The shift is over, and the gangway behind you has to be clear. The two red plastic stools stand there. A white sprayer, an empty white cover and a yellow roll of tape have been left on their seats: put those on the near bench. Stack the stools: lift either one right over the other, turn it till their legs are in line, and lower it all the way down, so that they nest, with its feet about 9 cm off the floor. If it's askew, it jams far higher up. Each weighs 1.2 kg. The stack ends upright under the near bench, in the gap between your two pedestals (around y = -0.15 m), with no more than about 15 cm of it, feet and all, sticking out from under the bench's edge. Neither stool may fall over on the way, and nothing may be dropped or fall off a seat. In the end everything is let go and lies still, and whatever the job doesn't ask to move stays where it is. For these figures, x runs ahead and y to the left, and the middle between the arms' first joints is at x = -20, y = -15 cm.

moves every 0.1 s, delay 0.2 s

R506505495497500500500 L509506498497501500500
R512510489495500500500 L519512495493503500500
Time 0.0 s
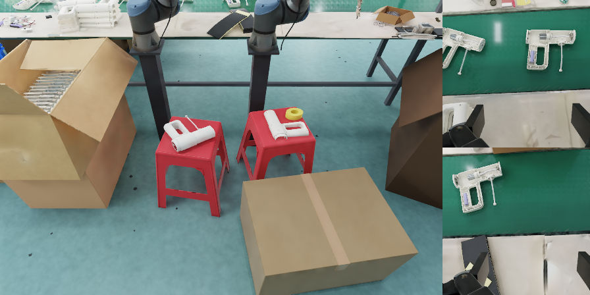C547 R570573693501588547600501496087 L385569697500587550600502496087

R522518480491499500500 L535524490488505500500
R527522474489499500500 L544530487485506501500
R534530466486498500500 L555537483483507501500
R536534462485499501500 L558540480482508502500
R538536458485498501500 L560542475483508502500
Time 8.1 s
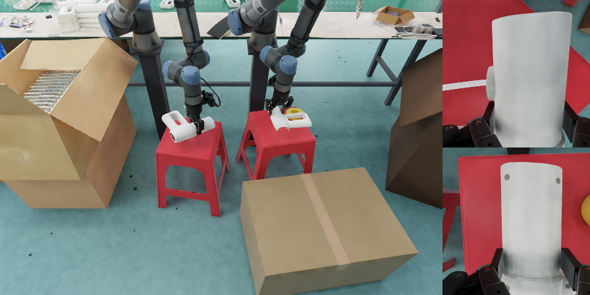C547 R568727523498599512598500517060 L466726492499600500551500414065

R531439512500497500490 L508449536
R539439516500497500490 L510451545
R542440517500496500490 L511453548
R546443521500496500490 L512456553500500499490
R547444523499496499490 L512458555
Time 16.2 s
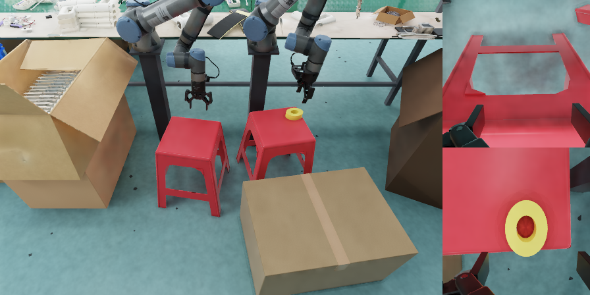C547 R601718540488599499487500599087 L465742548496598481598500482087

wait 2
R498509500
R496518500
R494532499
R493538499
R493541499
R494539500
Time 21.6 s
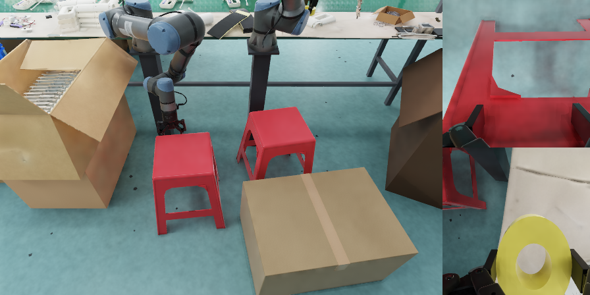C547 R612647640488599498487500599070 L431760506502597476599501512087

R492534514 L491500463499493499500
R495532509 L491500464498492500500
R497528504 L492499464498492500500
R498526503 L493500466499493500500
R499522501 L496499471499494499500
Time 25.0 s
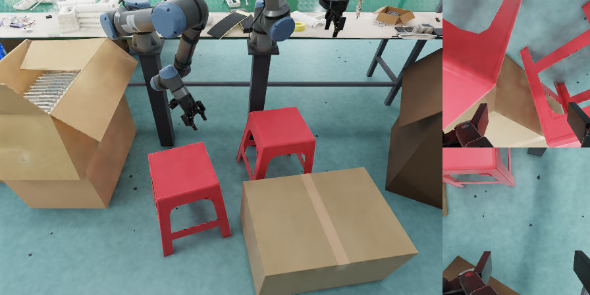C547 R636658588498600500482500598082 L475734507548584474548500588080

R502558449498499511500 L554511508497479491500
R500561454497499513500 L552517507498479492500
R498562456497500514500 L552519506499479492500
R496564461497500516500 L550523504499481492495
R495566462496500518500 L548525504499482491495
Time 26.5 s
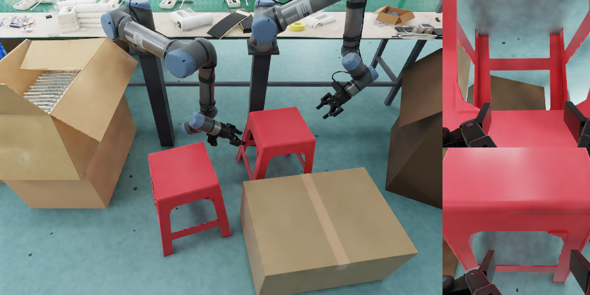C547 R630744536430570486480500598076 L529765513580558515482500598075

R490543491499501508500
R492533495499501505500
R495516499
R498508499
hold
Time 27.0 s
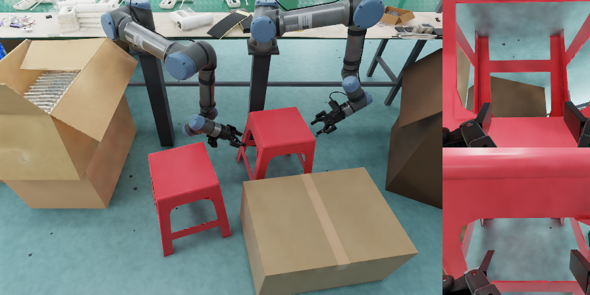C547 R626766531420558485482500598076 L529767513580558515482500598075

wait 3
R491504498 L508505502
R483508497 L516509504
R473513495500501499500 L525514506
R471514494 L527515506500501499500
R470513494 L527513506
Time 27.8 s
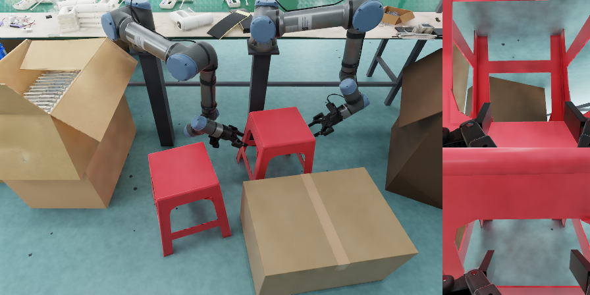C547 R622768530420558485482500598076 L532769514580558515482500598075

R473510496 L526510505
R477507497 L522506504
R480506497 L520505503
R488503498 L511503502
R494502499 L505501501
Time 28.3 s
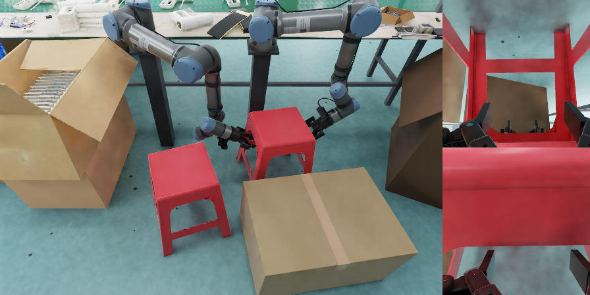C547 R610773528420559486483500598076 L543774516581557514483500599075

R499494500 L500494500
R500488500 L500488499
R500482500 L501481499
R501481500 L502479499
R500480500 L502478499
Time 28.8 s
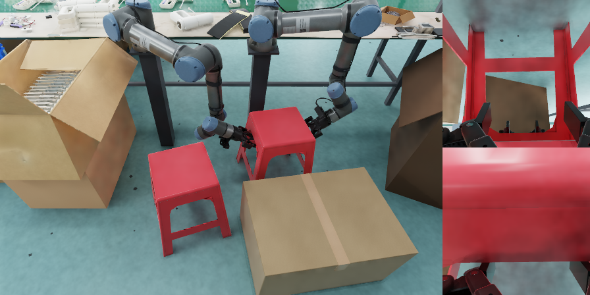C547 R608771528420559486482500598076 L545772517581557514483499599075

R500480500 L503477498
R500487500 L503484498
R500494500 L502491498
L502496498
L502496499
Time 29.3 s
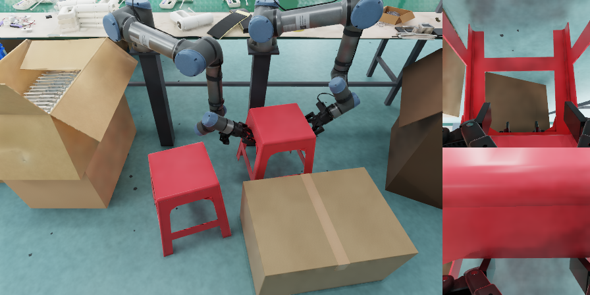C547 R608764528420559486482500598076 L545765517580558514483499599075

L502497499
L502497499
hold
hold
hold
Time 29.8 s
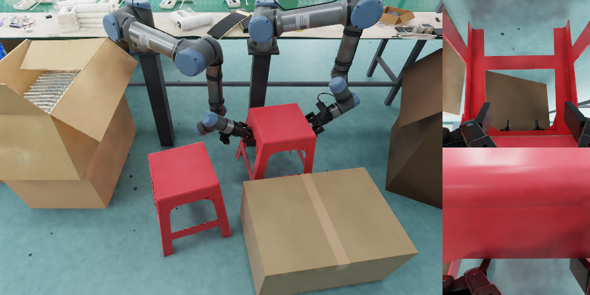C547 R608764528420559486482500598076 L545765517581557514483500599075

hold
R497490498 L497490499
R494480497 L494481497
R488464493500501500500 L488465494
R486457492 L485456493
R482446489 L481445491500501500500
R481442489500501501500 L481441490
R480439487 L479439488
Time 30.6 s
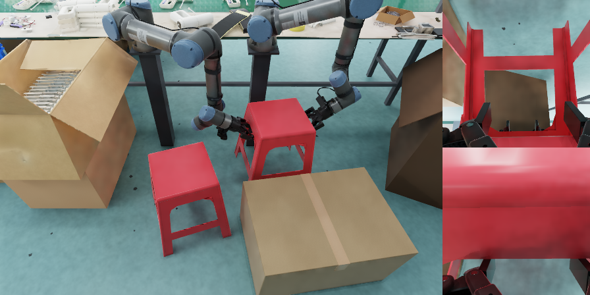C547 R604751526420559486483500599076 L541752515581557514483500599075

R480439487 L479439488
R479439487 L478439488
R479439487 L478439488
R478440487 L478439487
R478440487 L477440487
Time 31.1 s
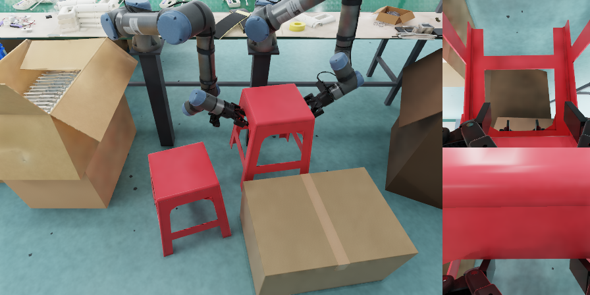C547 R595724520419558487484500599076 L532724509581557514484500599075

R477441487500498501500 L477441485500499500500
R476441488 L476442484
R475442488500496500500 L475442482499497500500
R474442488500497500500 L474443482500496500500
R473443488500495500500 L474443479500495500500
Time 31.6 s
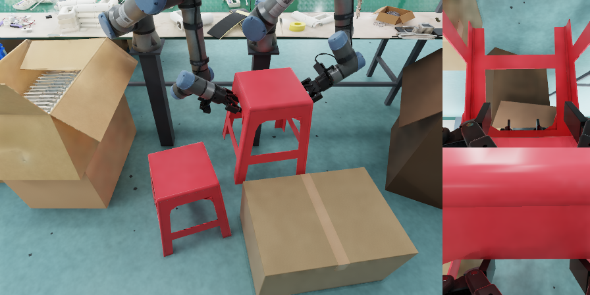C547 R584697515419557486482500598076 L522697503581557514483500599075

R473444488500495500500 L474445479500495500500
R472445489500494500500 L473445478500494500500
R471445489500494500500 L473445478500494500500
R468447488500494500500 L471446475500494500500
R466448486500494499500 L470448474499494500500
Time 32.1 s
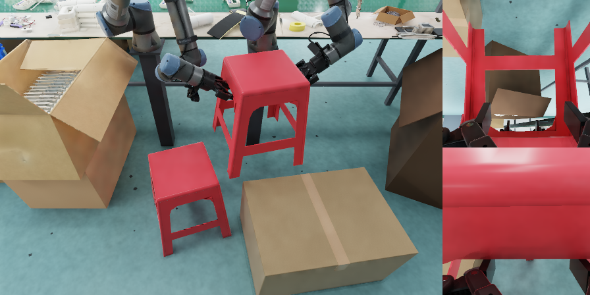C547 R572671510420557480475500597076 L510672493579557521475500597075

R461454482500495500500 L463454472500494500500
R457459479499495500500 L459459471500495500500
R451469475499496500500 L452469469500497500500
R448475473 L450475468499498499500
R445484470 L446484468
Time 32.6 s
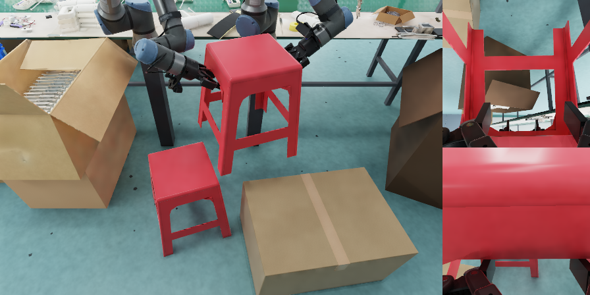C547 R554650502422557473467500594076 L494651481577558527467499594075

R444488469 L445488468
R443495468 L443496468
R443499467 L443499468
R443504467 L443505469
R443505466 L442508470
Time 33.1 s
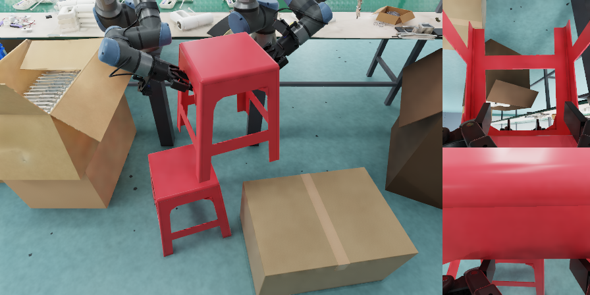C547 R529644489423557472466500594076 L470644466577557528466501594075

R443506466500501501500 L442510470501501501500
R444505466 L442509470
R444505466 L443509470
R444505466500501500500 L443509470500501500500
R450505469 L449508473
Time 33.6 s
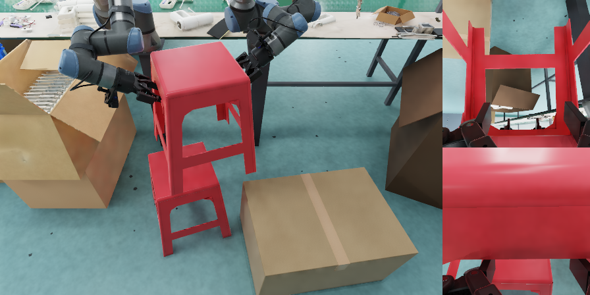C547 R504647474422557473467500594076 L444646452577557527467500594075

R456505472 L454508476
R467504480 L466507483
R474502483 L473506487
R487501491 L487504494
R494500495 L494503497
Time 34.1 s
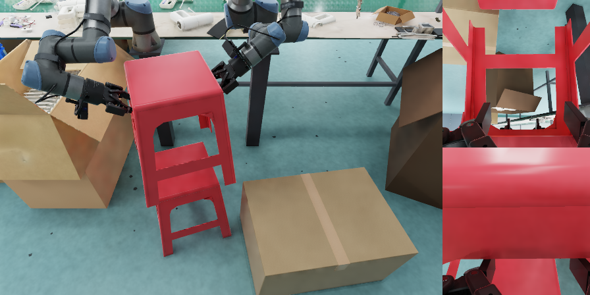C547 R484649462422557474468499595076 L423649441578557526468500595075

R500500499 L500503501
L500503501
L500503501
L500503501
L500502501
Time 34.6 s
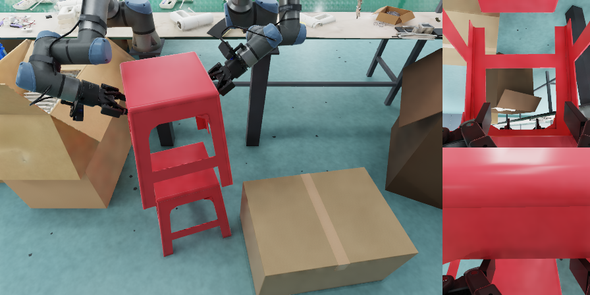C547 R481649461422557474468499595076 L421649440577557526468500595075

hold
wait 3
R500510498 L500510499
R500520498 L500520498
R500537498 L500537498
R500545499 L500546499
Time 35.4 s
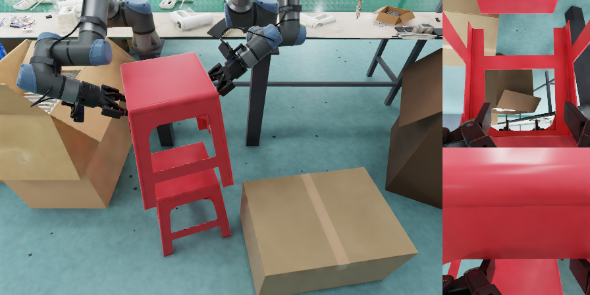C547 R481651460422557473467500595076 L421651440577557527468500595075

R500557500 L500556500500501500500
R500560501 L500559500
R500563501500501500500 L500562500
R500562501 L500562500
R500562500 L500562500
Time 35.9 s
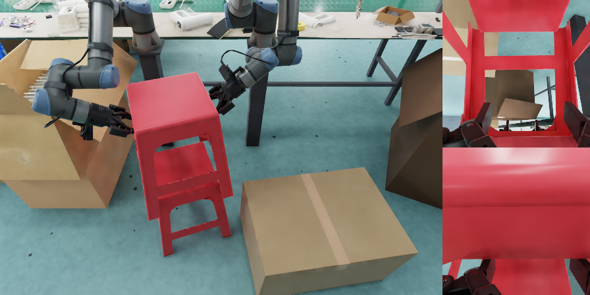C547 R482673460422557473468500595076 L421674439578558526468500595075

R500563501 L500562500
R500563500 L500562499
R499563501501500499500 L500561499
R499561501 L500560499
R500559501 L500558499
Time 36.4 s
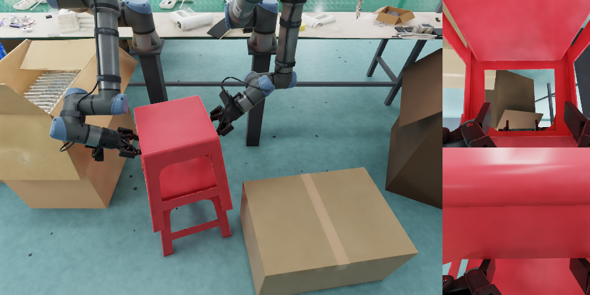C547 R482701460422557474468500595076 L421702440578558526468500595075

R500553501 L500553499
R500548501 L500547499
R500540501 L500539498
R500537501 L500535499
R500532500 L500531498
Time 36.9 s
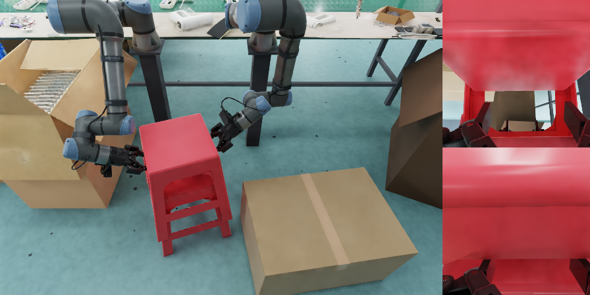C547 R482726460423558474468500595076 L421727440578557526468500595075

R500531500 L500530499
R501528501 L499527498
R502527502 L498526498
R506520503 L494519497
R509515504 L490514496
